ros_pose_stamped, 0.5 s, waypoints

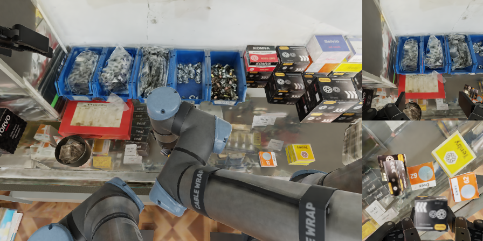R 298 40 65, 0 0 -100, -59 -81 0, 52. L 376 321 432, 48 -3 -87, -4 -100 1, 88. Camera 58 -10 734, 48 2 -88, 3 -100 -1
right_pose: {position: {x: 0.2976, y: 0.0399, z: 0.0654}, orientation: {x: -0.951, y: 0.310, z: 0.001, w: 0.000}}
right_gripper: {position: 0.0519}
left_pose: {position: {x: 0.3762, y: 0.3213, z: 0.4323}, orientation: {x: 0.968, y: -0.017, z: 0.250, w: 0.010}}
left_gripper: {position: 0.0876}

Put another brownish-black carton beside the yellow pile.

right_pose: {position: {x: 0.3912, y: -0.1281, z: 0.0575}, orientation: {x: -0.857, y: 0.515, z: 0.000, w: 0.001}}
right_gripper: {position: 0.0113}
